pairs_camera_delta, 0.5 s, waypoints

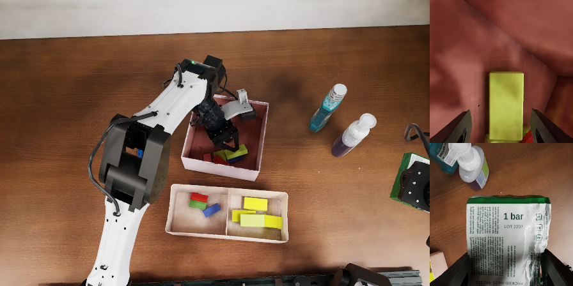R 353 68 529, 18 -7 98, 92 36 -15, 49. L 44 -1 812, 48 60 64, 28 59 -76, 46. Camera 794, -1 -37 -93

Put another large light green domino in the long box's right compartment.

R: rotation rx=-0.1 ry=+0.0 rz=-0.1 grip=-13 | L: position x=+7 y=+18 z=+10 rotation rx=-0.2 ry=+0.3 rz=+0.2 grip=+1
